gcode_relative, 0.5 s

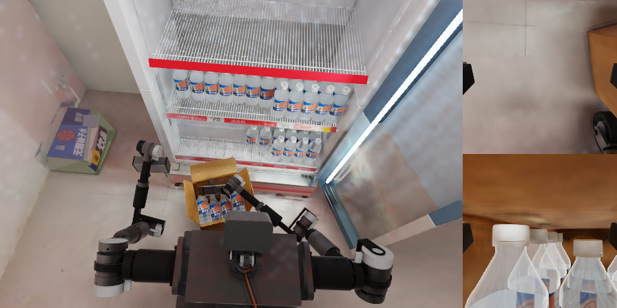R 457 174 249, 33 40 -85, 26 -91 -33, 82. L 467 411 398, 1 -1 -100, 0 -100 1, 82. Camera -99 44 1679, 48 0 -88, 4 -100 2

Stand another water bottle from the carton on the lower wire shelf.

T1 G91 G1 X-1.9 Y7.7 Z-34.2 A1.2 B0.6 C-0.1 S77.9
